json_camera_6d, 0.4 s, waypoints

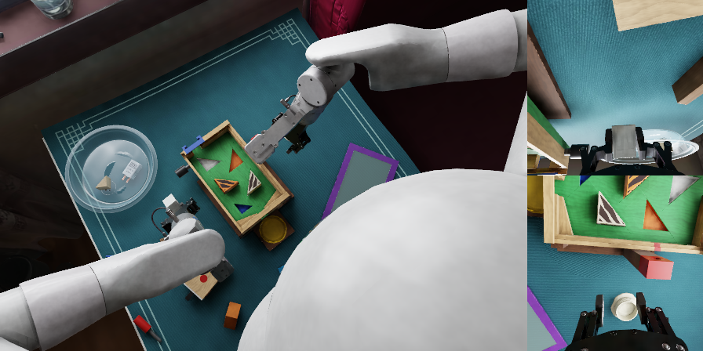R 47 -78 825, -22 33 92, -72 -69 7, 39. L -202 86 860, -33 -13 93, -75 64 -17, 27. Camera 916, 0 -26 -97
{"right": {"position": [0.047, -0.078, 0.825], "rotation": [-0.657, 0.645, -0.389, -0.720, -0.690, 0.073], "gripper": 0.039}, "left": {"position": [-0.202, 0.086, 0.860], "rotation": [0.577, 0.754, 0.313, -0.746, 0.643, -0.174], "gripper": 0.027}}

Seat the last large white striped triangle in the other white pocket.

{"right": {"position": [0.039, -0.077, 0.806], "rotation": [-0.703, 0.588, -0.400, -0.678, -0.724, 0.126], "gripper": 0.039}, "left": {"position": [-0.189, 0.072, 0.832], "rotation": [0.846, 0.525, 0.097, -0.520, 0.851, -0.076], "gripper": 0.016}}
